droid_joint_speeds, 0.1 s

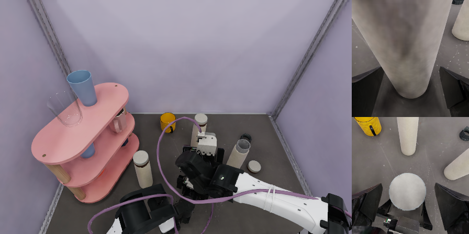R joints 59 90 76 -34 57 42, 310 -50 230, 90 -12 -42, -13 -99 1, 88. L joints -64 126 40 82 -39 -1, 304 -52 49, 91 -40 -6, -40 -91 -1, 88. Camera -60 60 866, 67 -2 -74, -1 -100 2

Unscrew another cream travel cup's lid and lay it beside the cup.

[0.00, 0.00, -0.02, 0.02, 0.00, 0.00, 0.01, 0.00, 0.00, 0.00, 0.00, 0.00, 0.00, 0.00]
